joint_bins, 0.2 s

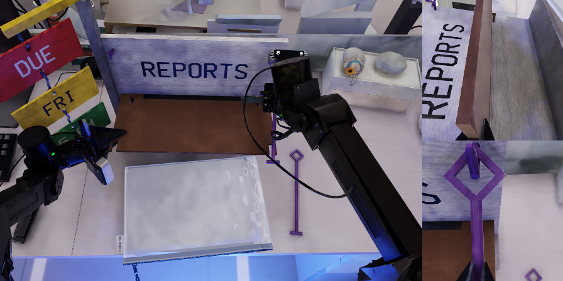R joints 15 98 101 -46 15 16, 470 -216 268, 73 -7 -68, -11 -99 -1, 7. L joints 0 113 61 42 66 93, 463 143 158, 40 -91 -9, -16 2 -99, 6. Camera 6 -6 899, 49 -7 -87, -10 -99 3

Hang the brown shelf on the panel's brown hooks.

130 115 92 170 134 122 0 128 128 128 128 128 128 0
